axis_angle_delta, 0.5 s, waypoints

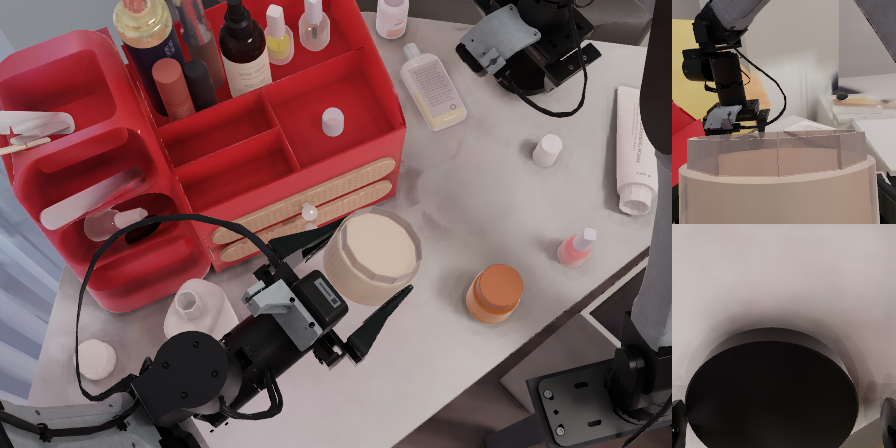R 409 -320 21, 0 -1 -100, 92 39 -1, 97. L 155 -53 177, 43 -90 7, -89 -44 -9, 79. Camera -39 24 829, 34 -8 -94, -23 -97 0

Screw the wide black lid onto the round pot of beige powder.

right position: -0.4 -0.3 -0.7; rotation: 0.04 0.90 -0.42 1.2; gripper: 9.8
left position: 0.1 0.0 0.0; rotation: 0.79 0.25 0.56 0.4; gripper: 3.8
